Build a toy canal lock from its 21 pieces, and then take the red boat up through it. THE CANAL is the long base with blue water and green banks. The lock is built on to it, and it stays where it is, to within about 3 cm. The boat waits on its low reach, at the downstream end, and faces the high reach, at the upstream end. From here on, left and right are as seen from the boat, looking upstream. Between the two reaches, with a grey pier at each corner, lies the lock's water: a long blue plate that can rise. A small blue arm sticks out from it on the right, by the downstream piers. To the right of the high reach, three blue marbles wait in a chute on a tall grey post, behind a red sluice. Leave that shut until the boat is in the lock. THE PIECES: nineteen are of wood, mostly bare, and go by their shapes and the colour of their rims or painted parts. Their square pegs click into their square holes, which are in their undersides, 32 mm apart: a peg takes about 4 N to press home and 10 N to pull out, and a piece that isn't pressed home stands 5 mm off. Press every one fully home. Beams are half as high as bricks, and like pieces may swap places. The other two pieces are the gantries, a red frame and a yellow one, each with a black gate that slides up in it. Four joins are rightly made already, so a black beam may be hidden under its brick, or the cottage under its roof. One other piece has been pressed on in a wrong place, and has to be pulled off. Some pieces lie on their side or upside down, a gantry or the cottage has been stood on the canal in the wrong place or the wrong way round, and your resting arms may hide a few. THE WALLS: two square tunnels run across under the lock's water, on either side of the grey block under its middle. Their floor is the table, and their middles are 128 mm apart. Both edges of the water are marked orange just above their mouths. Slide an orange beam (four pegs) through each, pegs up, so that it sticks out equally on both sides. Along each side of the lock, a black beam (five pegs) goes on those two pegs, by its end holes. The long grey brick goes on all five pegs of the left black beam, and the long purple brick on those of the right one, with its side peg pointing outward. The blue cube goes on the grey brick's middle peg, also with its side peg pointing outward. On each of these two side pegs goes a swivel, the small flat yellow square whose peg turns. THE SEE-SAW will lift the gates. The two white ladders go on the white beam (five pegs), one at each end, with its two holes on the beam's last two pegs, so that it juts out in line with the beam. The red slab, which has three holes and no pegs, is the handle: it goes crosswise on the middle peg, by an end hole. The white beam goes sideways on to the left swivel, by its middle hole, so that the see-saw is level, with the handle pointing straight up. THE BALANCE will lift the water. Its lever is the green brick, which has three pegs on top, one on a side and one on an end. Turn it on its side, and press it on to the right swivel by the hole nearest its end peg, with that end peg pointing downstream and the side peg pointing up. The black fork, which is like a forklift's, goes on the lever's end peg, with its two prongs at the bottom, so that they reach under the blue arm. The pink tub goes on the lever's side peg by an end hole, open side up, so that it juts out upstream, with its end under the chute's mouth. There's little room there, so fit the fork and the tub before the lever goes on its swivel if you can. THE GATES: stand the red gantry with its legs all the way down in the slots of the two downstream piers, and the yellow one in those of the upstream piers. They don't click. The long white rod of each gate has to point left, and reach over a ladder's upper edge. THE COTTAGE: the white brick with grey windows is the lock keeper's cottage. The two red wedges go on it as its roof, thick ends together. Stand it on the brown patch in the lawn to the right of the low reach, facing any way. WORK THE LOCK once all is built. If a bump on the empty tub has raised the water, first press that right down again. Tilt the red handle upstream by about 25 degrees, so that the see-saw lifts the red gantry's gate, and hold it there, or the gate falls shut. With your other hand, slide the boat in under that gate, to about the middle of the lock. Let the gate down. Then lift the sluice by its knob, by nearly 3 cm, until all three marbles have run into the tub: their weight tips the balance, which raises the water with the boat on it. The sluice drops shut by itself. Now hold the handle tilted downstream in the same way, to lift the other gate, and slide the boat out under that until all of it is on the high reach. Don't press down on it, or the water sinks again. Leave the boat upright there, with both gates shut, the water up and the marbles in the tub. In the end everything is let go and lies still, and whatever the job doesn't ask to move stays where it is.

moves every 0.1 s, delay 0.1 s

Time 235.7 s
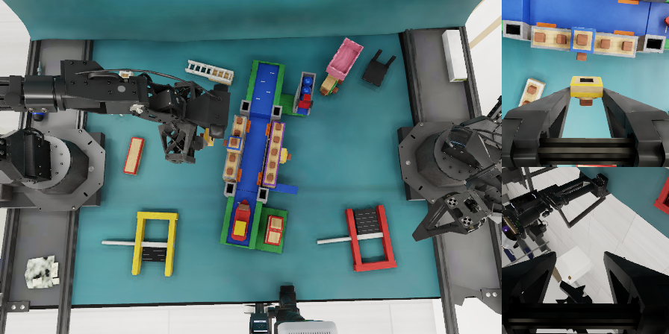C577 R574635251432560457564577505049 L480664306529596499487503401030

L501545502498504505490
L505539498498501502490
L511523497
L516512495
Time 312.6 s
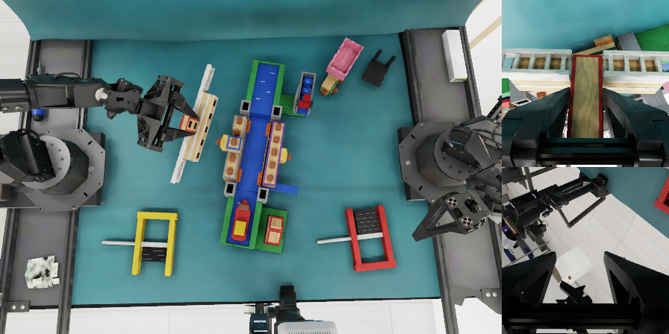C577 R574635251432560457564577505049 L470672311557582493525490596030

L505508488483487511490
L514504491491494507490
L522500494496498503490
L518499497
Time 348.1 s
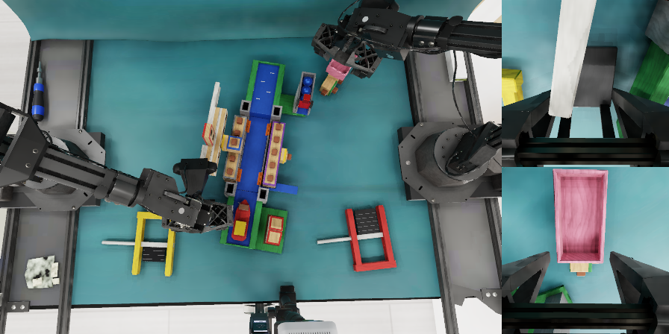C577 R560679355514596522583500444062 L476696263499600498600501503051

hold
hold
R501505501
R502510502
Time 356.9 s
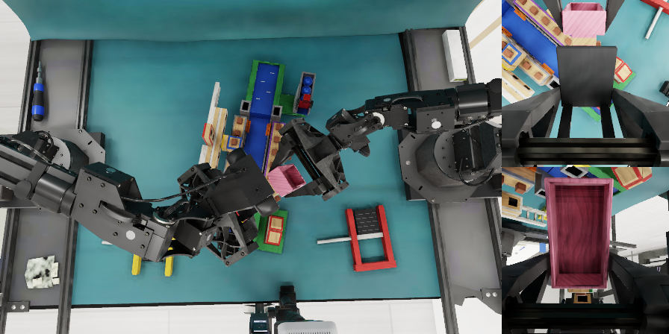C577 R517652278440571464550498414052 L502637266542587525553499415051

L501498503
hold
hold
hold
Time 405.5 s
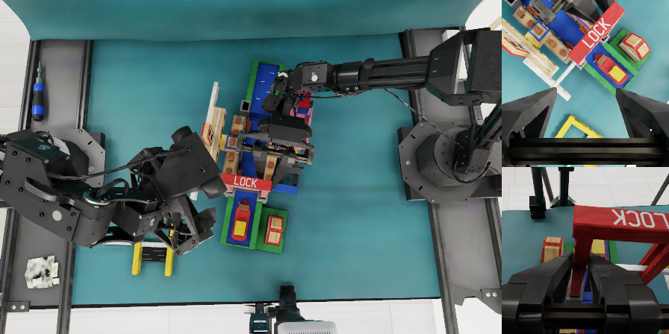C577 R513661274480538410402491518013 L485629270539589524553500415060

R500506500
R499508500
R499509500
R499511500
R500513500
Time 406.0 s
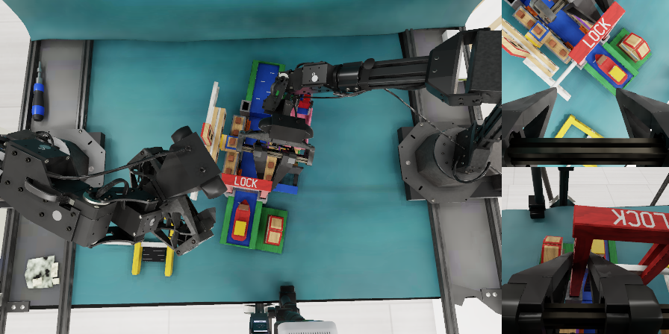C577 R513661274479538410402490518013 L485629270539589524553500415060

R499515500
R500518500
R500516500
R500516499
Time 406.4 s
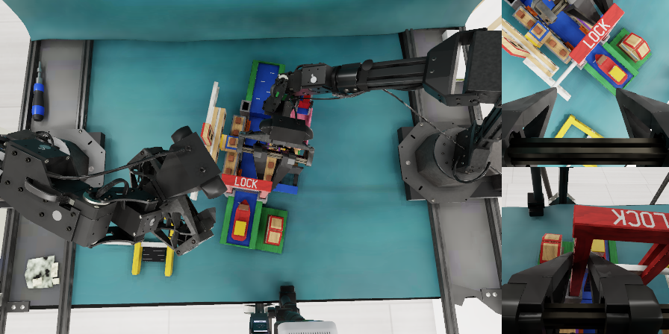C577 R513663274479537410402489518013 L485629270539589524553500415060

R499517500
R500519500
R500520500
R500519501
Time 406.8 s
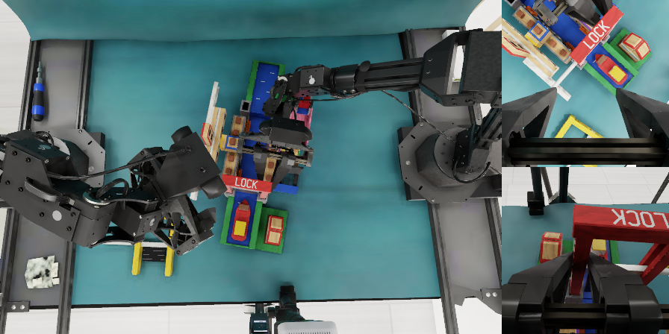C577 R513665274479537410402490518013 L485629270539589524553500415060

R499517500
R500517500
R500516500
R500515500
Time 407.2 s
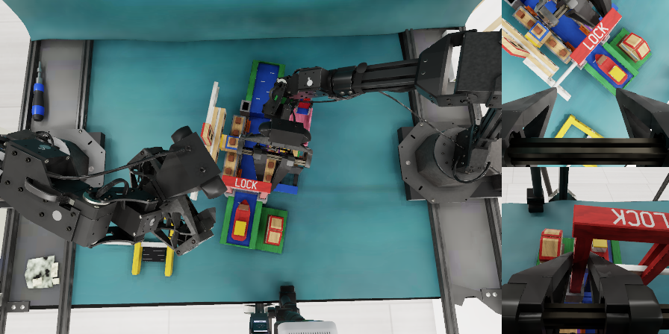C577 R513667274479537409402490518013 L485629270539589524553500415060

R500514501
R500513500
R500513500
R500513500
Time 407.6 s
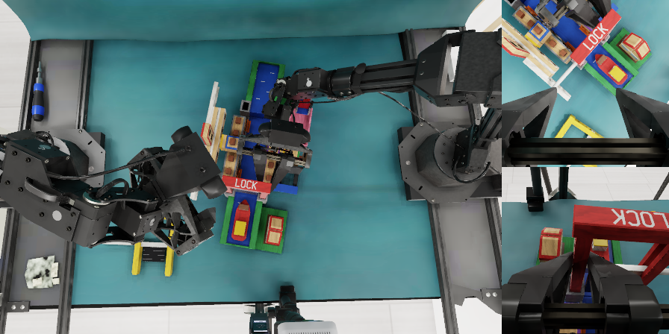C577 R513668273479537409402490518013 L485629270539589524553500415060

R500509500
R500505500
R500503500
hold
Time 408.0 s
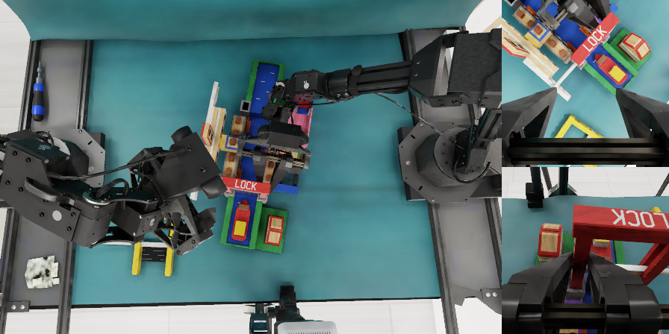C577 R512670273479537410402491518013 L485629270539589524553500415061

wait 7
R500500500
hold
hold
R500499499500500500514
R500499500500500500512
R502497504500500500509
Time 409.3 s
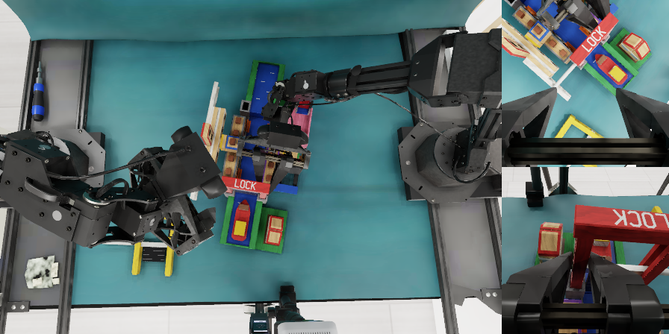C577 R512670274480538410402491518023 L485629270539589524553500415061

R502494510
R504489518
R504486524
R504485524
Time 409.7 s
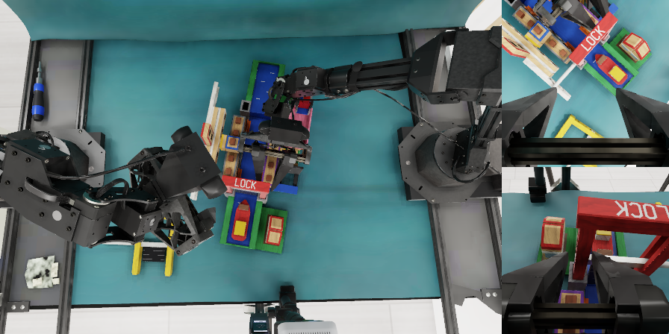C577 R514670278480538410402491517023 L485629270539589524553500415061

R503483521
R502485512
R501487505
R500488500
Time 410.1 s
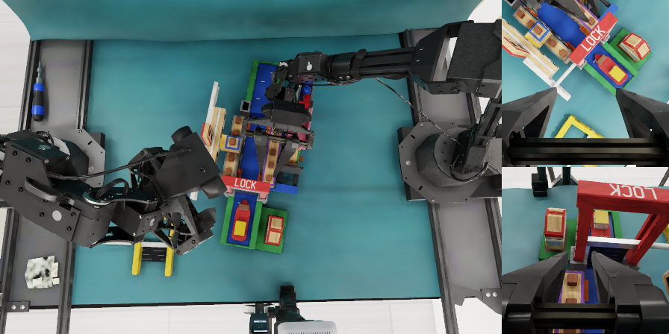C577 R515669284480538410402492518023 L485629270539589524553500415061

R500489500
R500489500
R500489499
R499492500
R499495500
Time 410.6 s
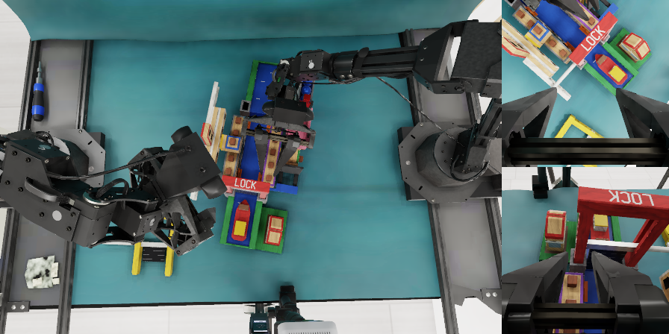C577 R515666284480538410402491518023 L485629270539589524553500415061

R500498500
hold
hold
hold
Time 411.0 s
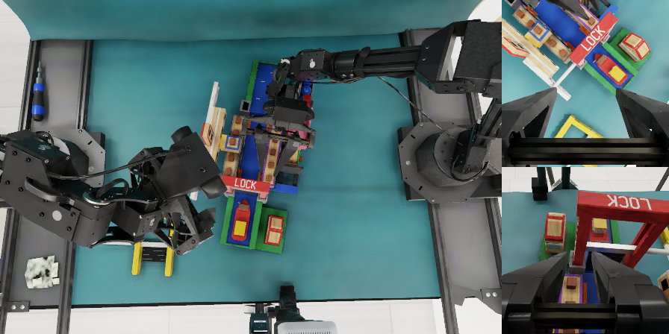C577 R515666284480538410402491518023 L485629270539589524553500415061

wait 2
L497506503498499504500
L494512505496499508500
L487527507493498513500
L481542508491496516500
L470554507486494521470
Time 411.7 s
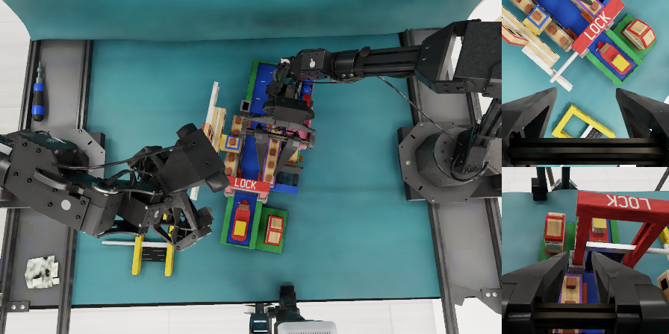C577 R515666284479538410402491518023 L481636271527595518555500416061

L462559506482491523470
L453557504477487525481
L447552501473483525500
L445539495471478523500
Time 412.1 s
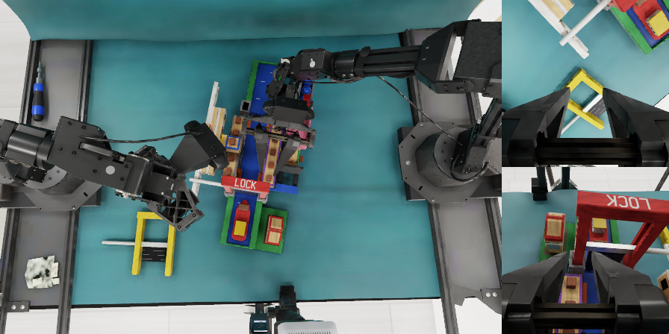C577 R515666284479538410402491518023 L466656272497600494566498425033

L446528491470474521500
L450518487470471519500
L454513484470469517500
L463520481471468515500
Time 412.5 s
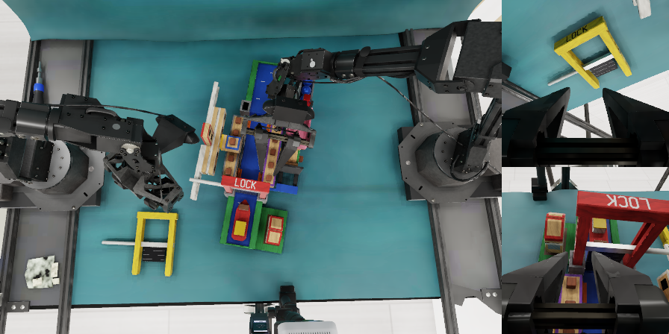C577 R515666284479538410402491518023 L448665270483589457588494453033

L471528480471467514500
L480542485478472511500
L484550491485476509500
L487548492492483507500
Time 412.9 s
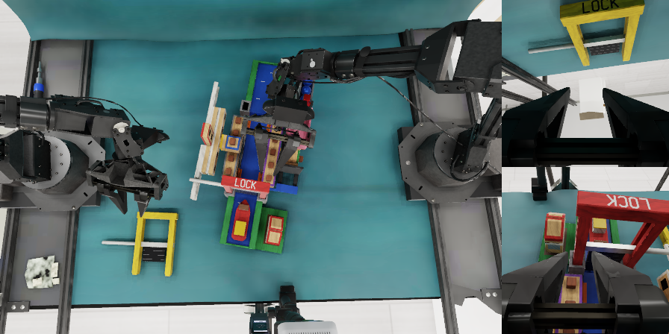C577 R515666284479538410402491518023 L440677265492573432599496484033

L487542491496487507500
L491530488497492505500
L492523485498496504500
L493514488498499504500
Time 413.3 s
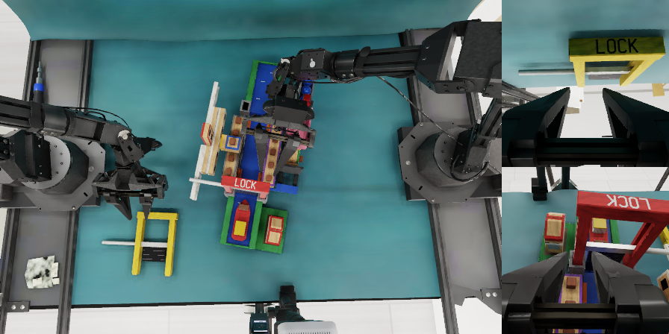C577 R515666284479538410402491518023 L439689262498571429600498495033

L493508492499500504500
L493504496499499503500
L494503497499499503500
L493503497498500503500
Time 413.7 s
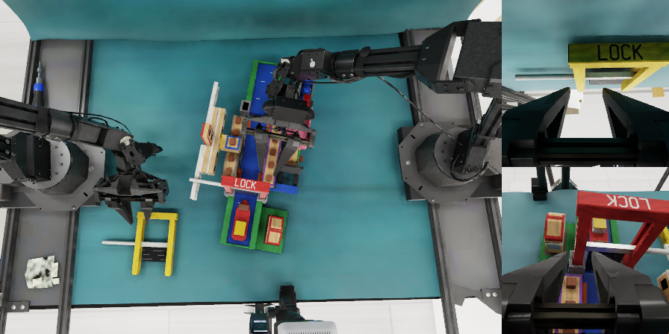C577 R515666284479538410402491518023 L439690261498571429600499496033

L493503497498500503500
L495502497499500503500
L496501498
L498500499
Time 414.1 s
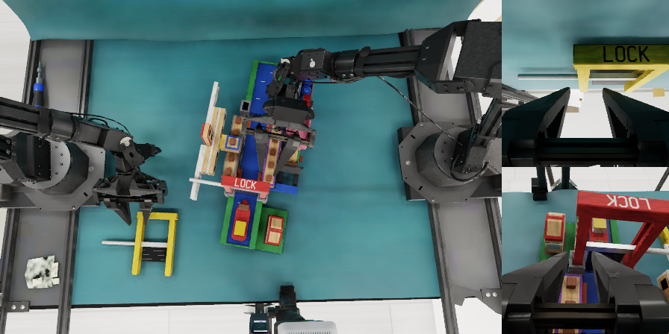C577 R515666284479538410402491518023 L437690260496570429600501495033

hold
hold
hold
hold
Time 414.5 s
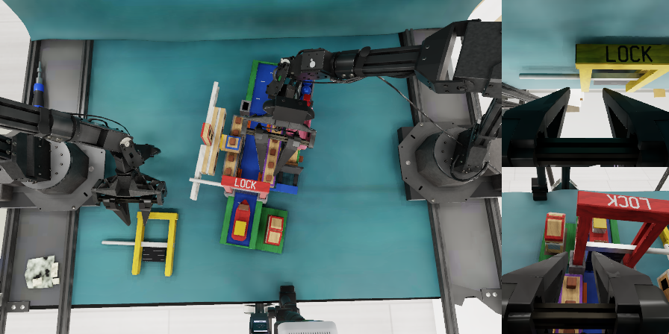C577 R515666284479538410402491518023 L437690260496570429600502495033

hold
L500506493
L499512487
L499517482
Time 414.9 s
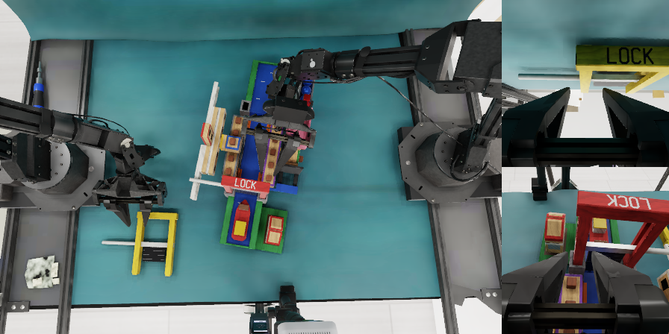C577 R515666284479538410402491518023 L437692258496570429600502496033

L500518481
L500515484
L499512488
L500507494
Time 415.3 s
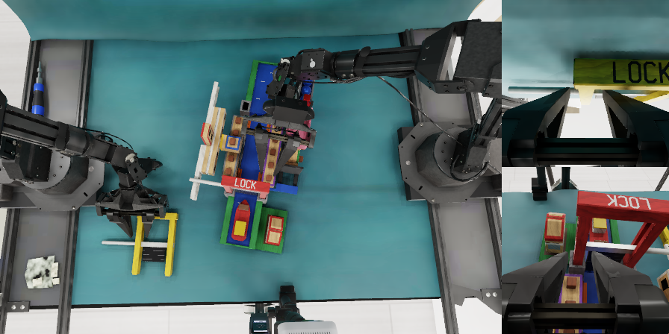C577 R515666284479538410402491518023 L436698252495570429600502496033

L500503497
hold
hold
L499500500499501500467
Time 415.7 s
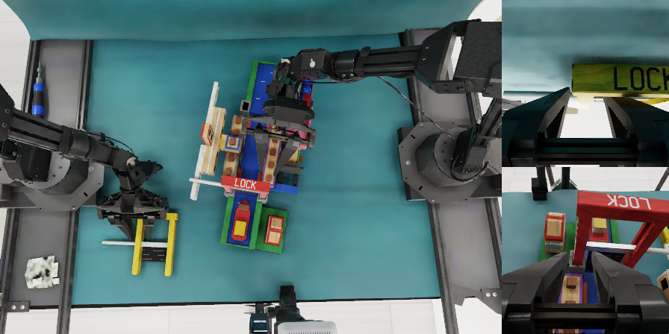C577 R515666284479538410402491518023 L437698252496570429600503496033

L499501500499501500467
L500500500499501500481
L500500500500500499488
L500500500500500500488
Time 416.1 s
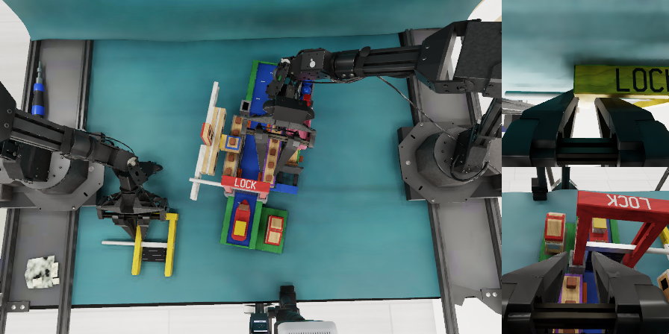C577 R515666284479538410402491518023 L436698252495569428600502495012

L500500501500500500488
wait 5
R500489500 L500490500
R502480500 L500481500
R507469502 L506466498498500499490
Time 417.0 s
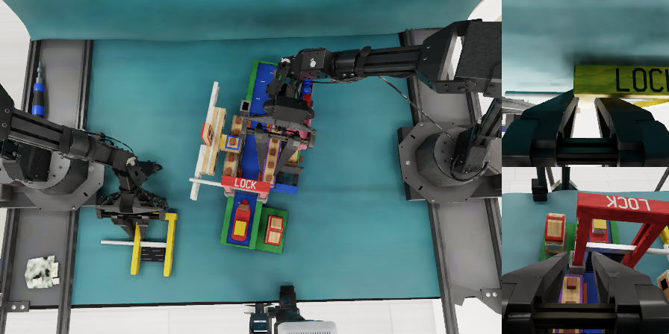C577 R515663284479538410402491519023 L436696252494570428600504495012

R512464504 L511457495497501498490
R532476511501500500500 L524444492495502496490
R551489517 L533435489493504494490
R563499517501501498500 L532426490493506495490
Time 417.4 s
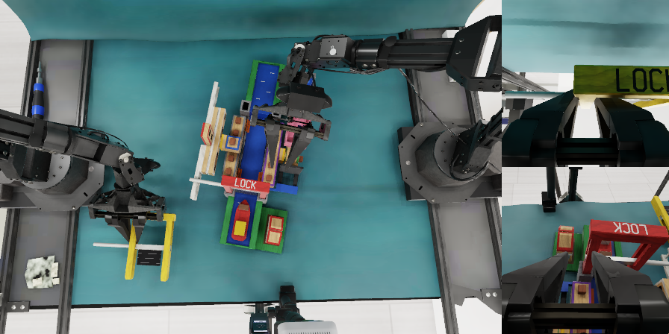C577 R525654286480538410402490518023 L440680250493566425600504493012

R567502513 L527422492495507496490
R563503505 L518418498498507496490
R559504500 L511416501501508496490
R550505496 L502416507505506496490
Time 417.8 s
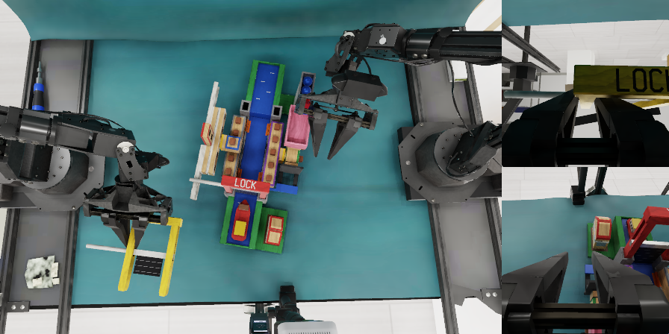C577 R549654289478540411402490519023 L446652249486565425599504484012

R543506494 L497417511507504496490
R532505494498499498500 L493421521514504495490
R525505495497499498500 L493424529519504495490
R515504497498500498500 L511445544526507493490
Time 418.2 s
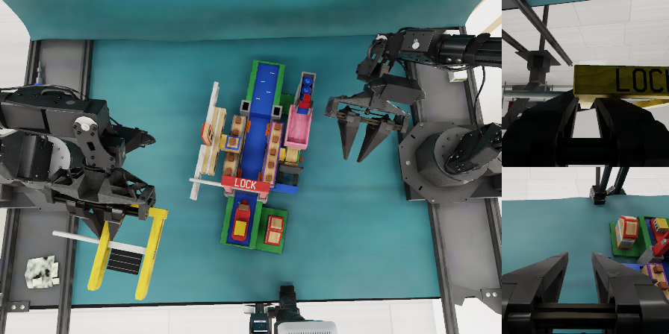C577 R559655288479539411402490519023 L443631256482575437598506480012

R507503499 L529466555531510492490
R503503499 L543483562533510494490
R502504500 L549489563532510495490
R501504500 L552494562531506494490
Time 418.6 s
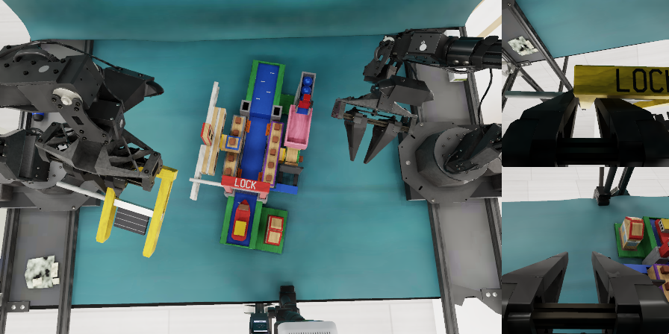C577 R560655287478539411402490519023 L455624276480594472595511469012

R501503500 L553496561531502492490
R501503500 L554496561531498489490
L554496561531497487490
L554492562532498485490
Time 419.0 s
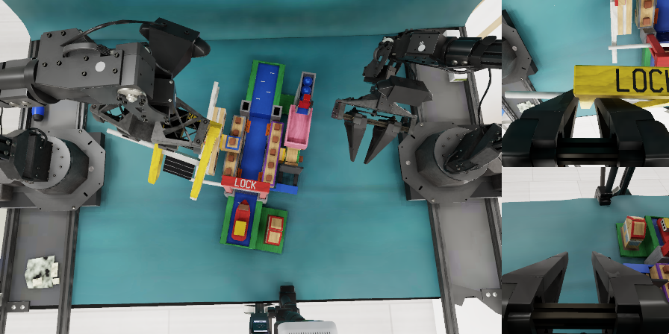C577 R561656287479539410402492519023 L475625300489598513595515474012

L554488563532498485490
L552493562533498485490
L551500561533497486490
L543520550528496486490
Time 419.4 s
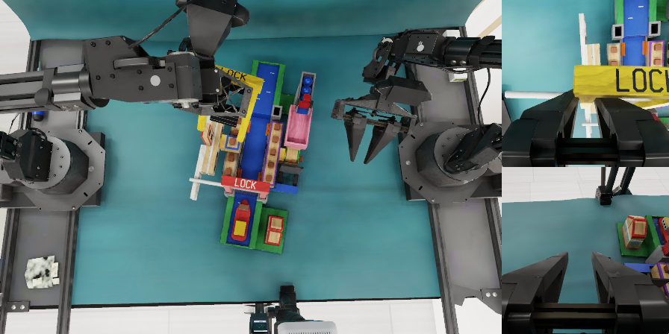C577 R561656287479539410402492519023 L490627317499589545597512479012

L536536541524496486490
L526546529518498488490
L519548522514501490490
L513541515510502492490
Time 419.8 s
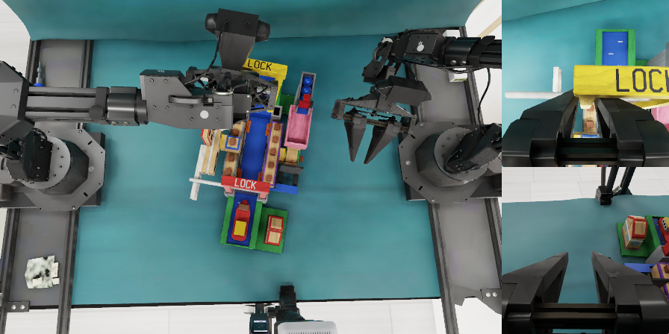C577 R561656288479539410402492519023 L500647329507576564599504485012

L510534511507503493490
L508523506504502494490
L506515504503501495490
L505503503502501496490
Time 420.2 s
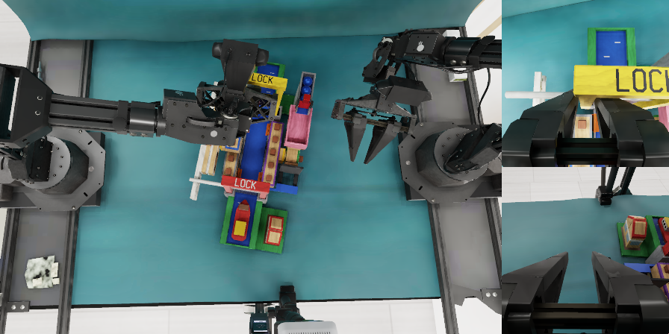C577 R561656288479539410402492519023 L501658330510574567599502484012

L505495503502501496490
L505492502501501496490
L504492501501500497490
L503492501501500497490
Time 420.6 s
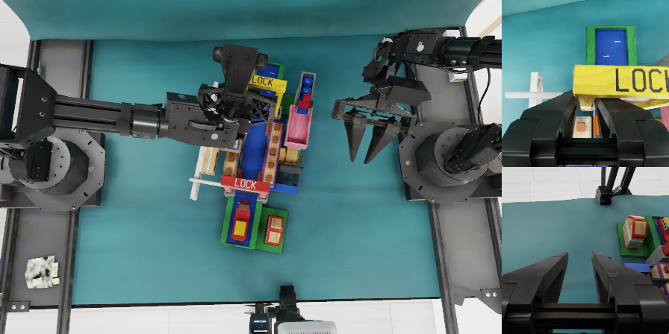C577 R561656288479539410402492519023 L501659330511573567599501483012

L503492502501500497490
L503492501
L503492501
L502493501
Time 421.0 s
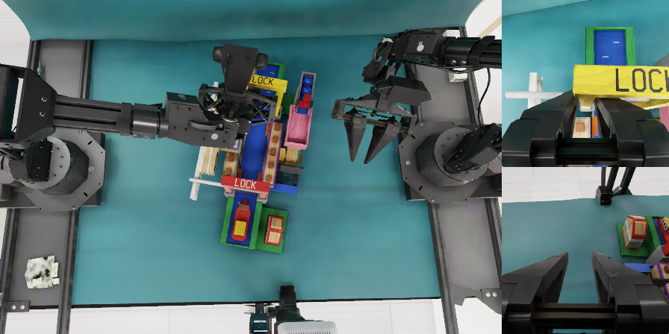C577 R561656288479539410402492519023 L502658331511573568599500483012

L502493501
L502493500
L501494500
L502494500
L502495500
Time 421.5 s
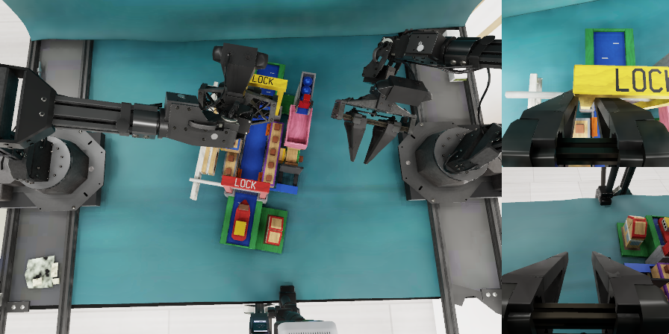C577 R561656288479539410402492519023 L502658331512573568599500483012

L501496500
L500498500
hold
hold
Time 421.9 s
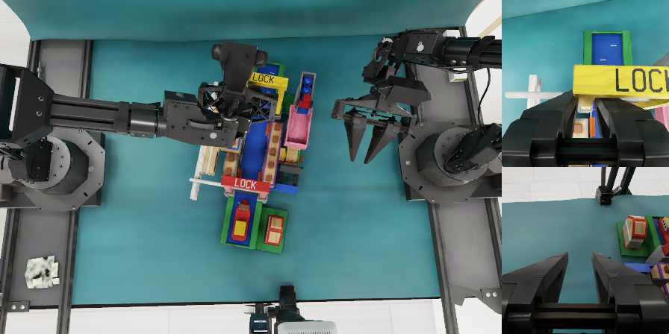C577 R561656288479539410402492519023 L502657331513572568599499483012

hold
L499502500501499500490
L499504501501498500490
L499504501
L499504499
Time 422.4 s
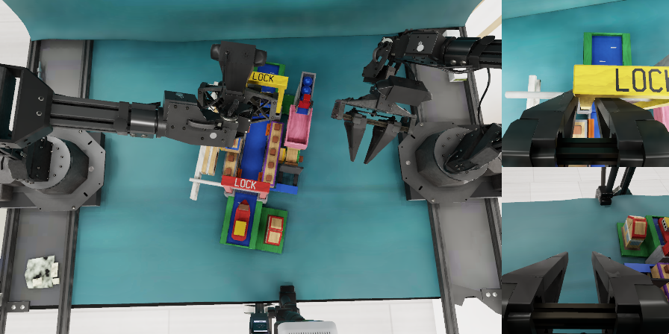C577 R561656288479539410402492519023 L502656331513572568599497484012

L500504499
L500504500
L500505499
L500505499
L500505499
L500504499
L501503499
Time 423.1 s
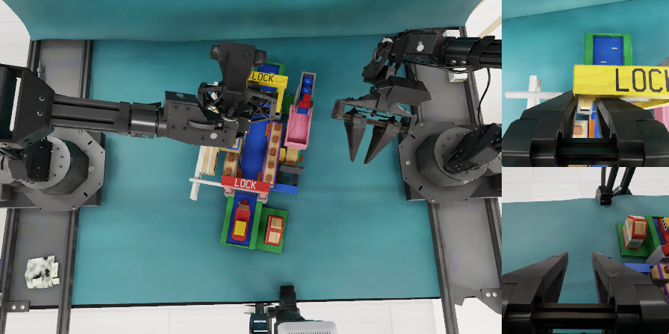C577 R561656288479539410402492519023 L502657331512572569599498485012

L500502499
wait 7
L500501499
hold
hold
hold
hold
hold
hold
L500501498
hold
L499502499
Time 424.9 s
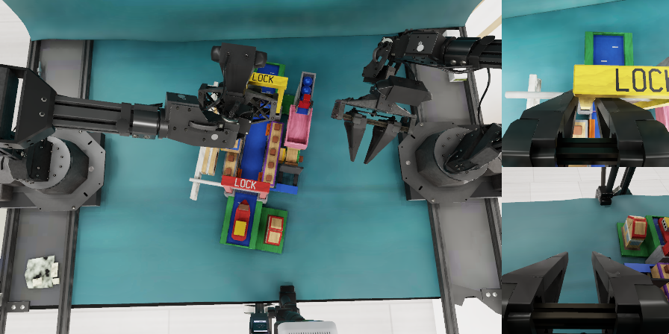C577 R561656288479539410402492519023 L502657331512572569599498485012

hold
hold
hold
hold
hold
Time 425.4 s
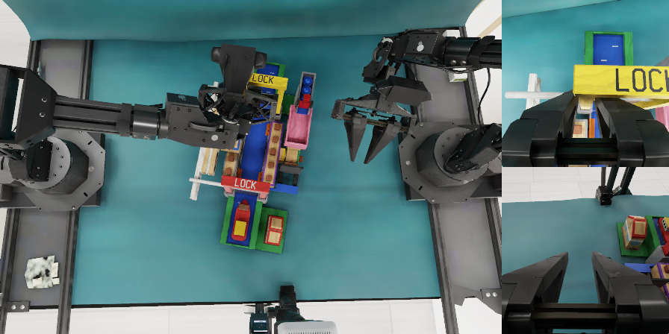C577 R561656288479539410402492519023 L502658331512572569599498485012

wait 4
L500500500
L501501499
L500503500
L500504500
L500506500
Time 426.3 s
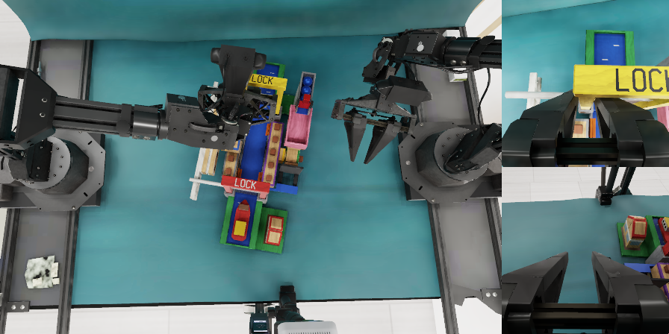C577 R561656288479539410402492519023 L501658331512572569599498485012

L500505500
L500507500
L500507500
L500508500
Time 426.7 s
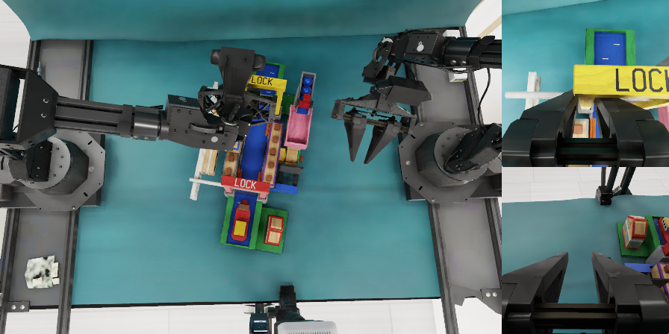C577 R561656288479539410402492519023 L501660331512572569599498485012

L500509500
L500510500
L500512499
L500512499
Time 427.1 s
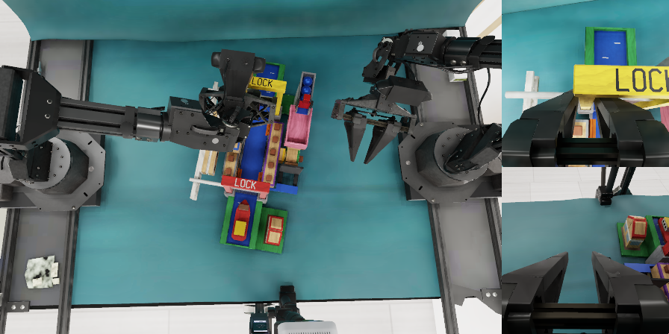C577 R561656288479539410402492519023 L502662331512571569599498485012

L499511499
L499510499
L500510499
L499511499
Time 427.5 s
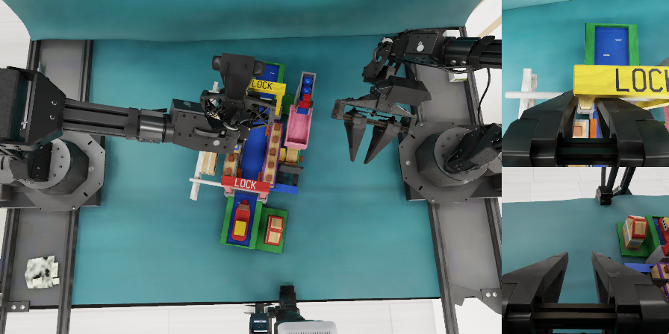C577 R561656288479539410402492519023 L502665331512571569599498485012

L499510499
L499508499
L499508499
L499507499
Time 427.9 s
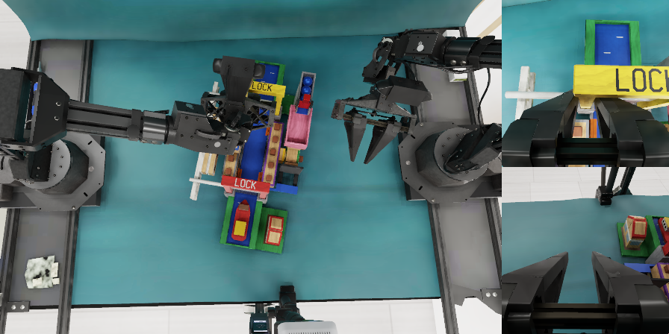C577 R561656288479539410402492519023 L502667331512571569599498485012

L499506499
L499505499
L499504499
L500503499
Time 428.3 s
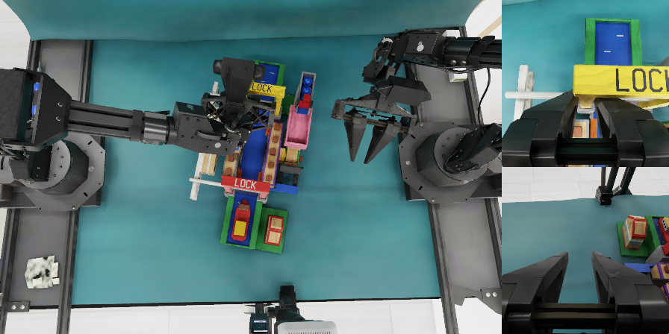C577 R561656288479539410402492519023 L502667331512571569599498485012

L500503499
L500503499
L500502499
L499502499
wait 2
L500501500500500500520
L500500501500500500520
